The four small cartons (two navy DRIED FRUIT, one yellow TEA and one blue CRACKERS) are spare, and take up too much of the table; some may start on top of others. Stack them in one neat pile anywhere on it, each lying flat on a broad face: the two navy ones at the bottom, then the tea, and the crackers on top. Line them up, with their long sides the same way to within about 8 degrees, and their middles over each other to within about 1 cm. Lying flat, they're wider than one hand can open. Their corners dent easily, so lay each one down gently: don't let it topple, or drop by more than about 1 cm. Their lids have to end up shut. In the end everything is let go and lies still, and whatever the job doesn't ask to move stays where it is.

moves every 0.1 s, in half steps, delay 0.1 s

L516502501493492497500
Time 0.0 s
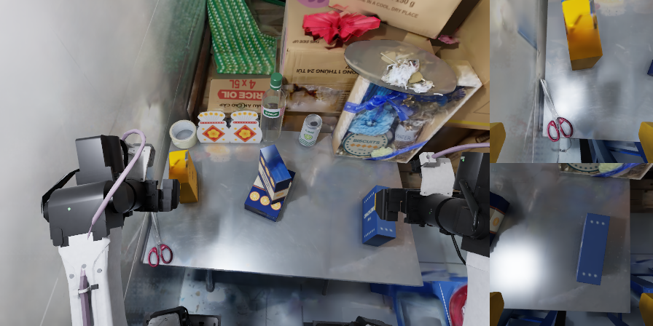C561 R583637303503587550600498497094 L444640310500588548600501498094

L533504499487482497500
L574504503485474497500
L602498507490466502500
L622496509497460505500
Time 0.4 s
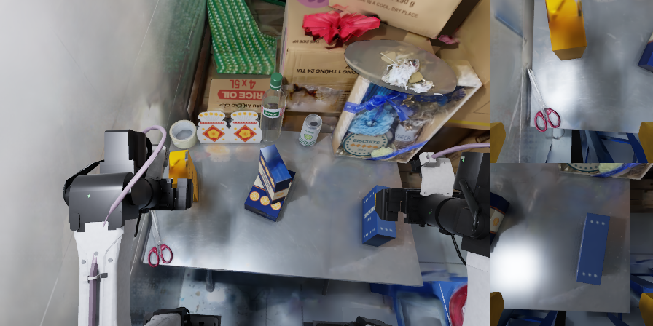C561 R583637303503587550600498497094 L457643309500593537600500500094

L623498511504454507500
L623502513510452508500
L624502515516454507500
L626502517522456506500
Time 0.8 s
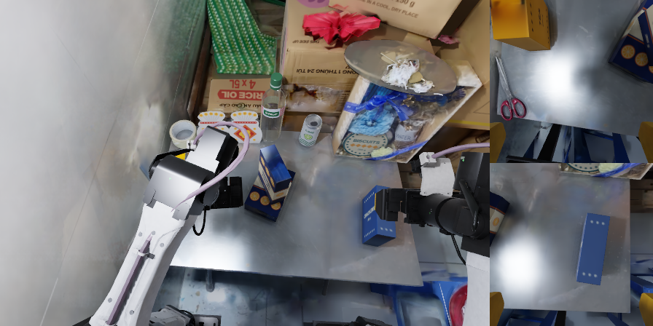C561 R583637303503587550600498497094 L482646309491593535599505511094

L627502521527458503500
L629504522531462500500
L630508524532466495500
L625520531530470498500
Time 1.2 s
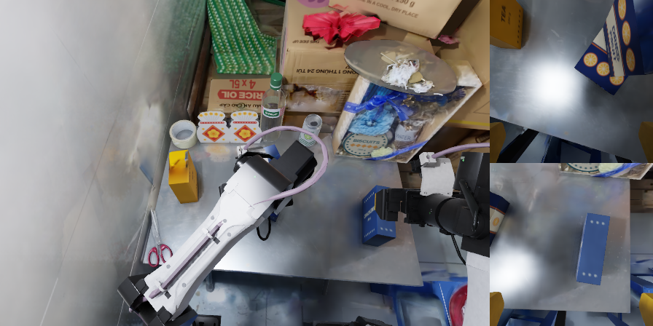C561 R583637303503587550600498497094 L504649310486590541597505522094

L618530537529474500500
L579542545523480501500
L543550548519484502500
L512524536515488503500
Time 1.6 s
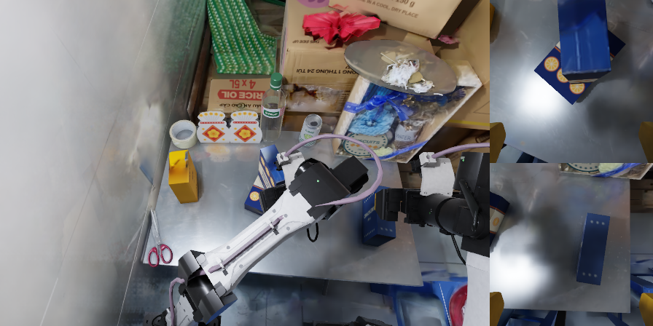C561 R583637303503587550600498497094 L523657315482586548595502531094

L496510519509492506500
L494504511508496507500
L494502509505496505500
L494502509505496505500
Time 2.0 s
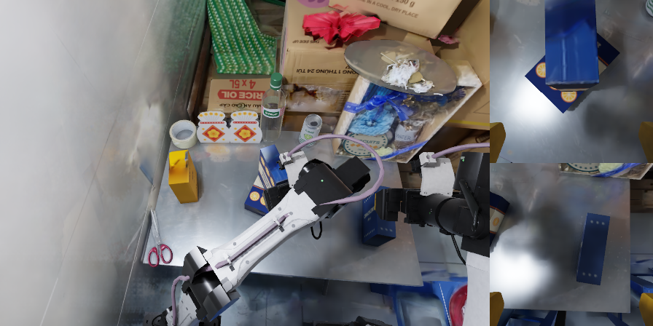C561 R583637303503587550600498497094 L524659318481585550594501534094

L496502509505498505500
L498502509505498503500
L497502507
L498504502
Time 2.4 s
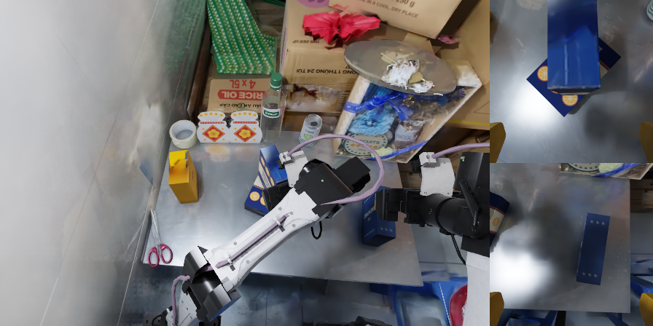C561 R583637303503587550600498497094 L524658318479583552594502535094

hold
hold
hold
hold
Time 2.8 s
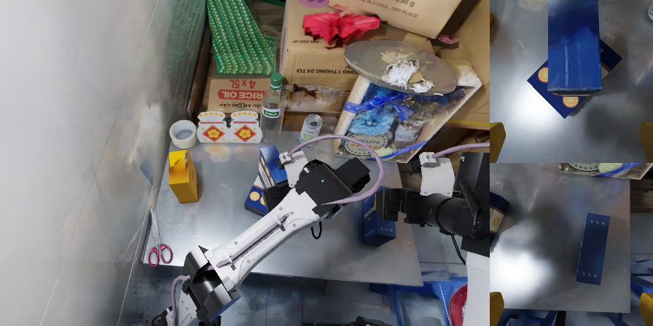C561 R583637303503587550600498497094 L524659319479583552594502535094

L496514509
L494526520
L484540530
L475546538
L471546537498504502493
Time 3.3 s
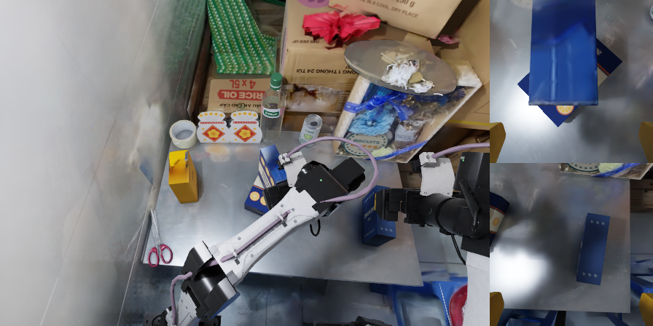C561 R583637303503587550600498497094 L524668324478583552593501537094

L472538532498506500493
L478522523498506500486
L483510516498506498486
L490498510499506496489
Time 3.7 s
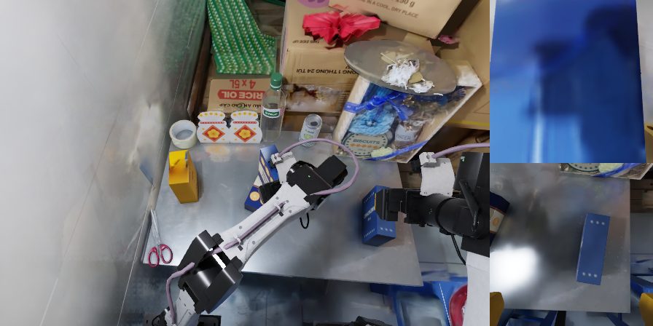C561 R583637303503587550600498497094 L520677329476582552593504537075

L493494506499506496500
L494486501497506496486
L498482498499504494486
L498480498499504494486
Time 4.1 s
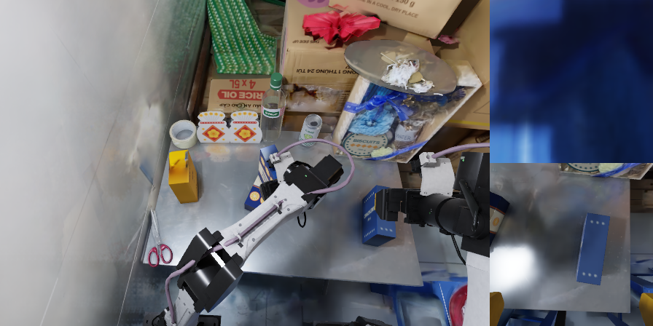C561 R583637303503587550600498497094 L519679330476582552593504536058

L498480498499504494486
L498480498499504494486
L498480498499504494486
L498480498499502494486
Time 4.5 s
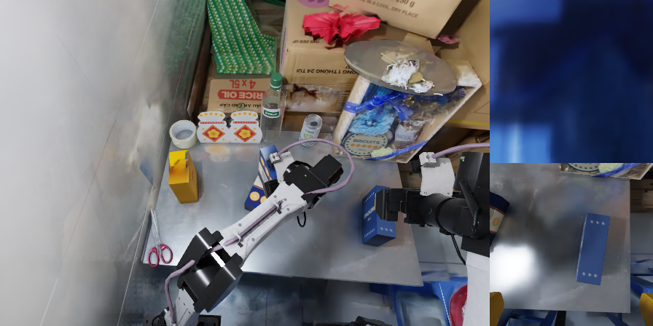C561 R583637303503587550600498497094 L520679330477583551593504536044

L498482498501502496486
L500484498502502498493
L500486498502500500493
L498488500504500499493
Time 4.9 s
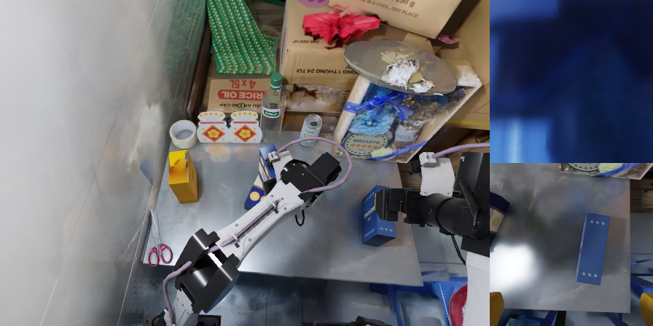C561 R583637303503587550600498497094 L519678330479584550594503535043

L501488504
L501488504
L501494504
L501496504
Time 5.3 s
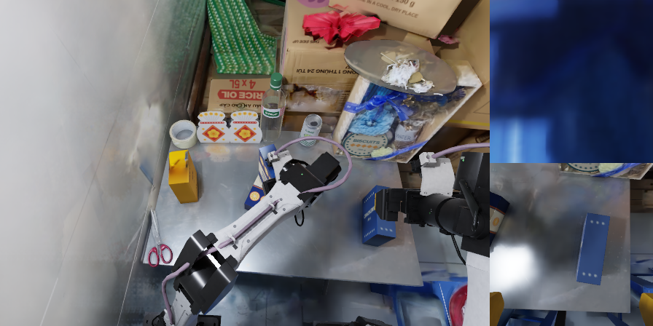C561 R583637303503587550600498497094 L519677329480584550594502535043

L501496504
L501496504
L501496504
hold
L500484502
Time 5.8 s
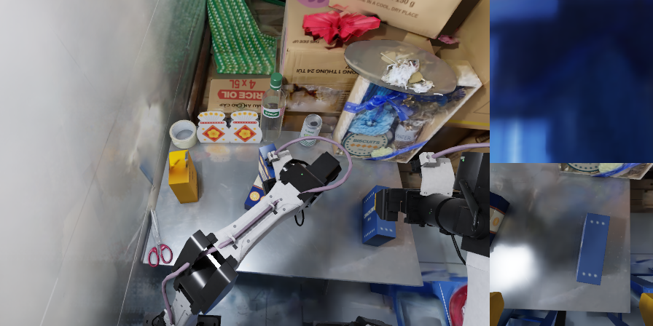C561 R583637303503587550600498497094 L519677330479583551594502535043

L500470502
L502450502505498495490
L506438501508496490490
L505454497518490480490
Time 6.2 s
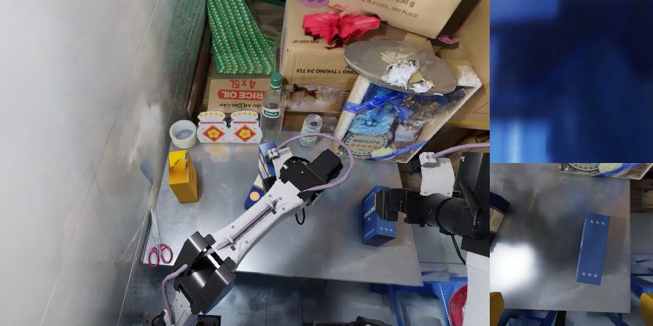C561 R583637303503587550600498497094 L519672330480583552594501535043

L507468494526484470490
L506488489531478465490
L504510481530476465490
L506528480528474466490
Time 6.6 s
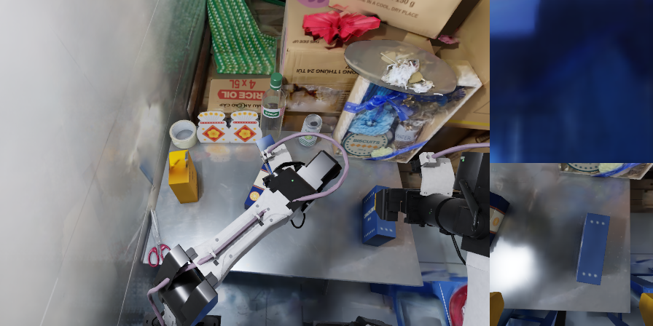C561 R583637303503587550600498497094 L521666331491574567588475540043

L504532479528474466490
L505530483529474463490
L505528483531474463490
L503530485531474463490
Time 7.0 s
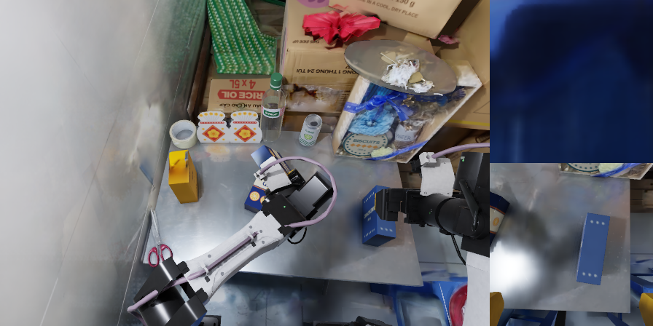C561 R583637303503587550600498497094 L523670330498561579574448542043

L503536485529474463490
L503540485529474463490
L503542485530474465490
L503544485530474465490
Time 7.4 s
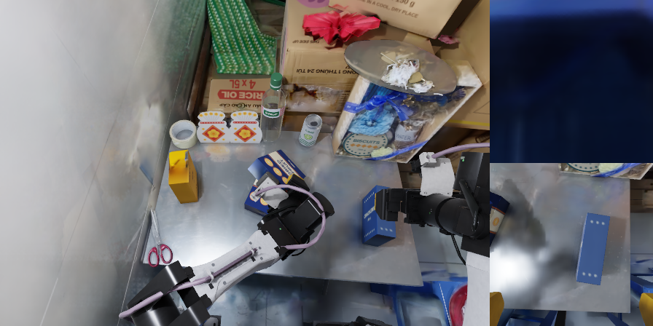C561 R583637303503587550600498497094 L525673329500546589557427538043

L503550487530474465490
L504568489528474470490
L504586489525474474490
L504592489522476477490
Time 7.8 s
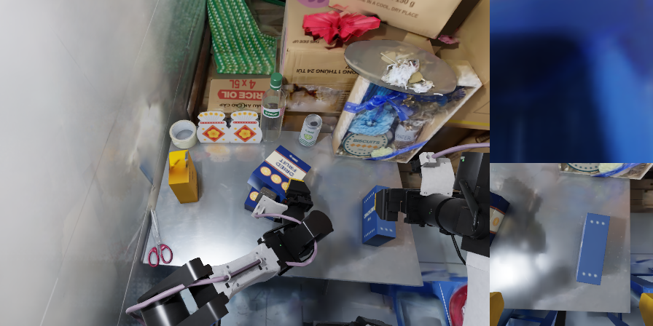C561 R583637303503587550600498497094 L527674329497524597529407524043

L504590489522478477490
L504580489520480479490
L506578489516482487490
L506570489511488494490
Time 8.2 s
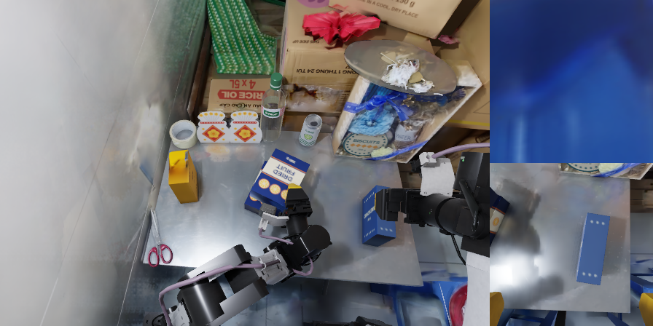C561 R583637303503587550600498497094 L529681328486507599503400507043

L511562492509492496490
L513546495
L516538497497502513490
L520528498494506511490
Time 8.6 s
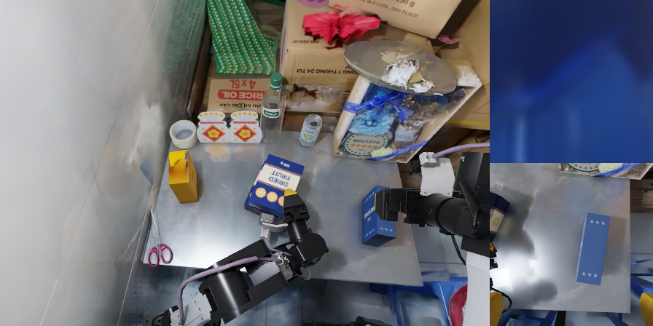C561 R583637303503587550600498497094 L527685328479502598497400501043

L524526499496508509490
L524526499496510509490
L524526499496512509490
L520524498495510507490
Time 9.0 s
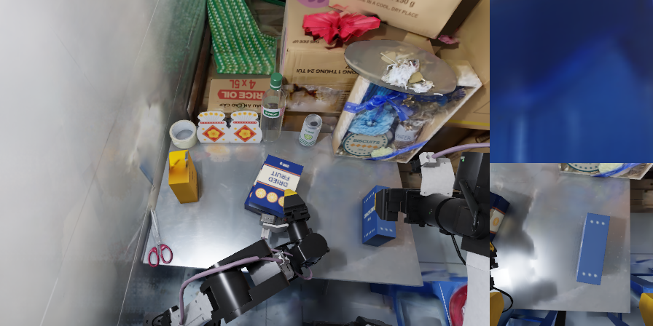C561 R583637303503587550600498497094 L527686327478502598499400502043

L516518501497508505490
L513510501498506502490
L509506502
L504502501
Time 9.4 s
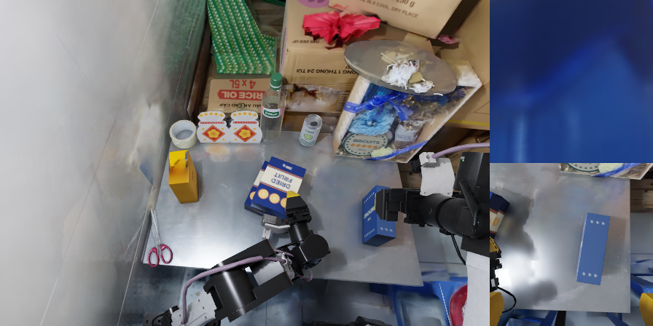C561 R583637303503587550600498497094 L529689327481503598501400503043

hold
hold
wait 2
L502508502
L507518505502500500490
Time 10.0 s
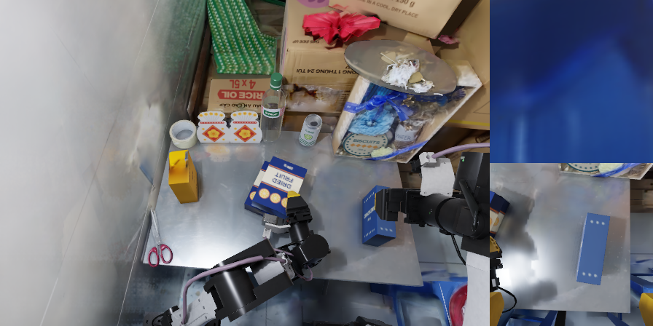C561 R583637303503587550600498497094 L530689327482503598501400503043

L509526506
L507528505
L505522503
L503516504504500497490
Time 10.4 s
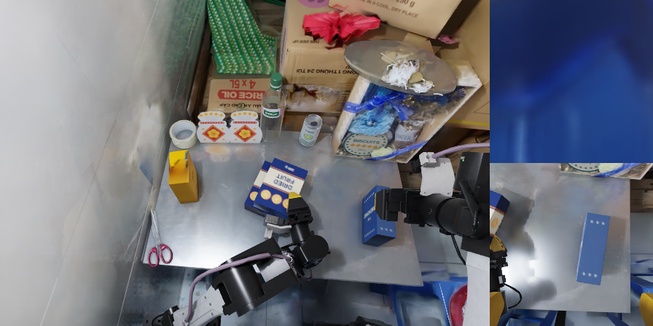C561 R583637303503587550600498497094 L531694328482502598502400503043

L500514502
L498516500
L498514500
L498508500
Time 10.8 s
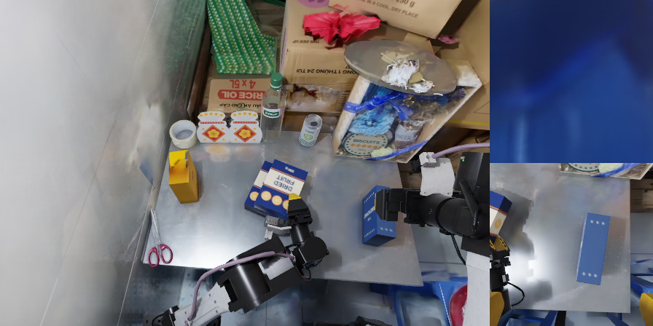C561 R583637303503587550600498497094 L532696328482501598501400501043

L498510500500500500527
L498510500500500500527
L496508499498500500516
L496512499
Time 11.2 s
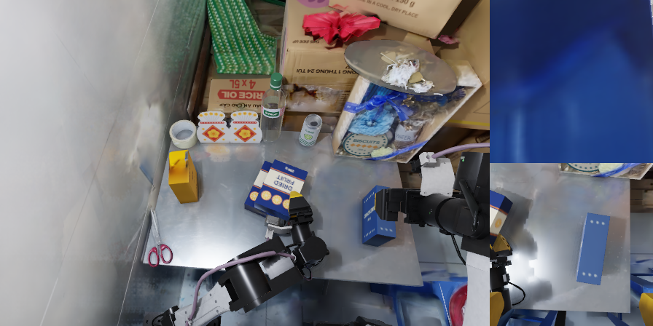C561 R583637303503587550600498497094 L532695329482501598500400501068

L494512499
L494510499
L496510499
L496508499
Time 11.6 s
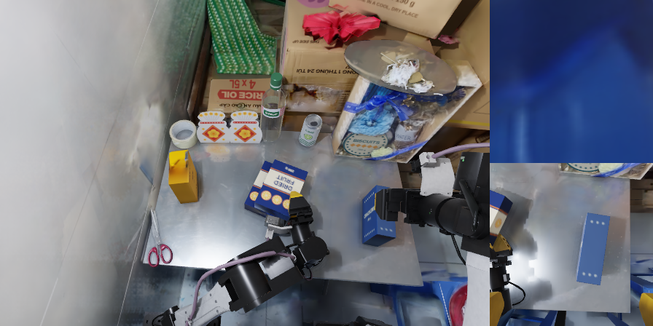C561 R583637303503587550600498497094 L532695329482501598500400501068

L496508499
L496508499
L496506499
L498504498
